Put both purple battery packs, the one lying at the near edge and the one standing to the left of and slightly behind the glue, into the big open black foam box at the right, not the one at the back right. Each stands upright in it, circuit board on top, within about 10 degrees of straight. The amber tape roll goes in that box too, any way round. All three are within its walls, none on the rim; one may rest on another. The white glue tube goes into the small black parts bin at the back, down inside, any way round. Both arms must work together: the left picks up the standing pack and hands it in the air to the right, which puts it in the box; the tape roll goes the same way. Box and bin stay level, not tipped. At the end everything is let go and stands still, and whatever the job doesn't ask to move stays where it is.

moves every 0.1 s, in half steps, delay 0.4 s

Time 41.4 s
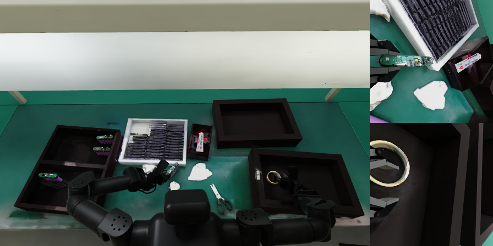C555 R651826370494571571600500509056e628722282 L472817370543576549576500435022e381732312

R498426506 L506430504
R491416509 L511412511
R483414511 L523412510504516498490
R475420508 L529418508504534498490
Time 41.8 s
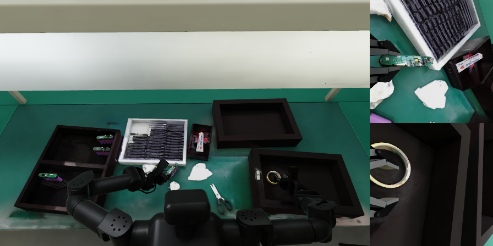C555 R651823369494571570600500509056e629719279 L472814368542578547576499435022e381730312

R465428507 L535424513506538500490
R459434509 L539430515506538500490
R455442508 L547438514504538498490
R453446506 L545446516504538498490
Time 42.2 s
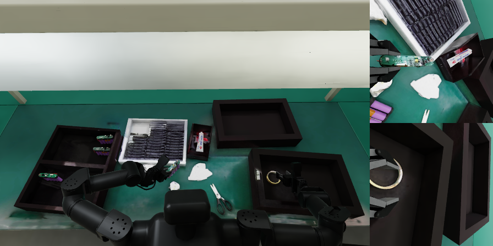C555 R648809369494571570600500508056e629711271 L476800368548578541567497426022e380724313

R457458505 L541456513504538500490
R463464507 L535464511504538500490
R480480504 L521478510504522500490
R494488503 L507490509504506498490
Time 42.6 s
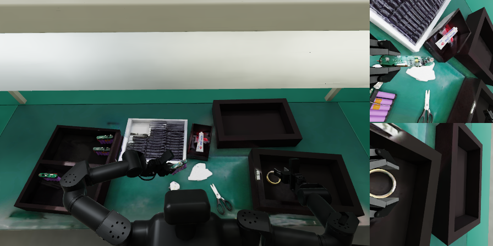C555 R640798369494571570600500508056e629706265 L484789369558577526544498410022e383719318

R500494502 L502496504
R500494502 L502496504
R502494502 L502496502
R502494502 L502496502
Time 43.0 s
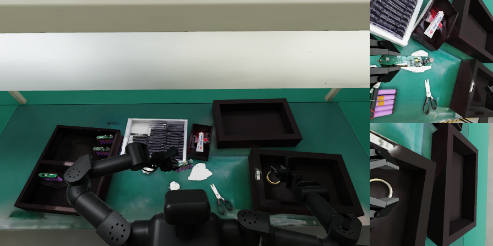C555 R635794370494571570600500509056e629704263 L489785370562577517528500404022e386716322

R502496502 L502496502
R502496502 L502496502
R502496502 L502496502
R502496502 L502496502
R502496502
R502496500
R502496500
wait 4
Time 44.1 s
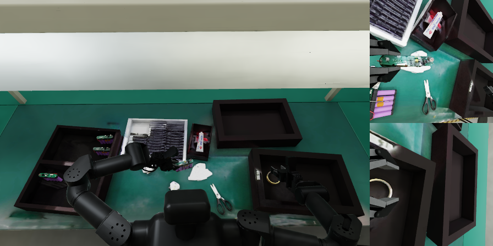C555 R635794370494571570600500508056e629704263 L489785370562576518528500404022e386716322

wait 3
R479498508500494504500e502504504
R425490532503478510500e503516516
R353474560507456517500e505528533
R289454571508436521500e506538553
R252428566510422521500e504538569
R239404545513414517500e499532582
R246388515511408509500e495518590
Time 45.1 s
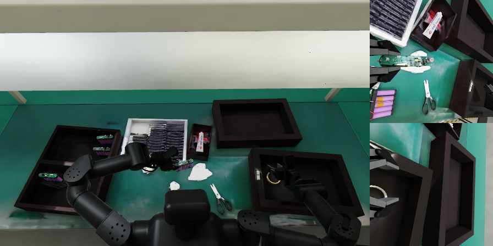C555 R621792375479569569597506524056e629706266 L489785370562576518528500404022e386716322

R274382487512408497500e488504593
R314386467513414489500e482488591
R357402454511426483500e481474581
R399422454510440479500e480466567
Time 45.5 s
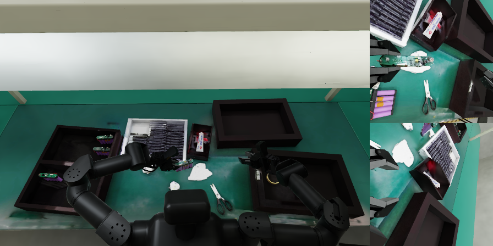C555 R571775383435561546565513575056e629711280 L489785370562576518528500404022e386716322

R433442460508456481500e482470549
R464466475505474488500e488480529
R485488491502490494500e495492512
hold
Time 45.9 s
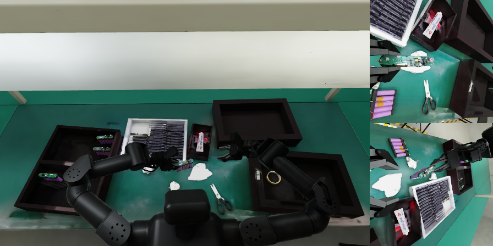C555 R540756374427567511518503598056e626709295 L489785370562576518528500404022e386716322

hold
hold
hold
hold
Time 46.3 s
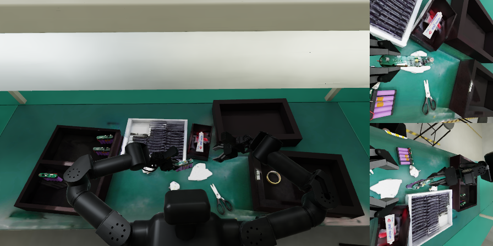C555 R536752371430571505507500600056e624706300 L489785370562576518528500404022e386716322

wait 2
L512492501500504500490
L526484502500508500490
L552468504500516502490
L570458506500524502490
L588444509500528500490
L589442513502528500490
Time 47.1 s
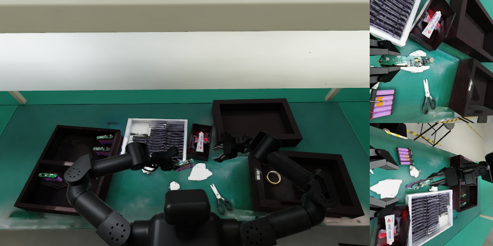C555 R536752371430571505507500600056e624706300 L491783370563576516525500403022e388715325

L587440511502528500490
L581440511502524500490
L563440509502514500490
L548442506502508500490
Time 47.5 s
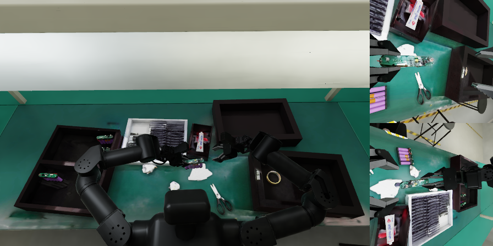C555 R536752371430571505507500600056e624706300 L508773371565576503506499400022e399710334

L534446503
L530450502
L520462502
L512474501
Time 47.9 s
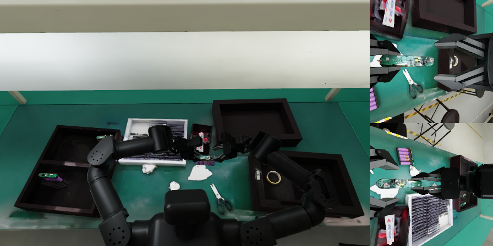C555 R536752371430571505507500600056e624706300 L521761371565576496493500400022e411704340

L504490502
hold
hold
hold
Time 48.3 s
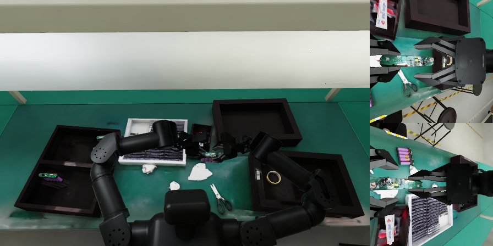C555 R536752371430571505507500600056e624706300 L526754371565576496493501400022e415700342

R500500500500500500460
R500500500500500500460
R500500500500500500462
R500500500500500500480
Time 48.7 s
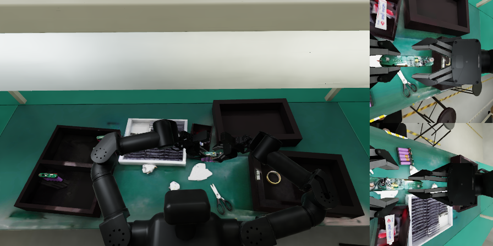C555 R536752371430571505507500600056e624706300 L526753372565576496493501400022e416699342

R500500498500498502487
R500500500500498502487
R500500498500500500487
hold
